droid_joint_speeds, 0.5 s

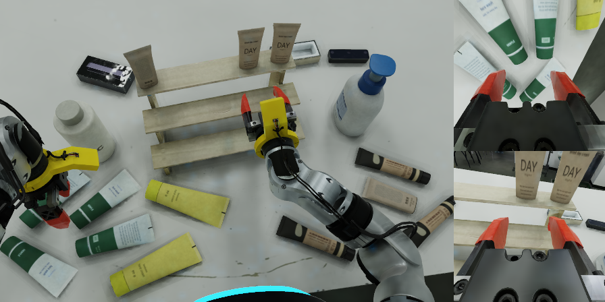R joints -42 -30 32 -9 50 29 -45, 411 -79 128, 98 6 -18, 9 -99 12, 48. L joints -113 71 -123 21 -34 17 -86, 263 261 91, -25 -4 -97, -95 -19 25, 56. Camera 83 20 639, 41 -5 -91, -12 -99 0

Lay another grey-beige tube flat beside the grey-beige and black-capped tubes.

[-0.48, 0.78, -0.01, 1.10, -0.47, -0.57, -0.52, 0.44, 0.00, 0.00, 0.00, 0.00, 0.00, 0.00, 0.00, 0.36]
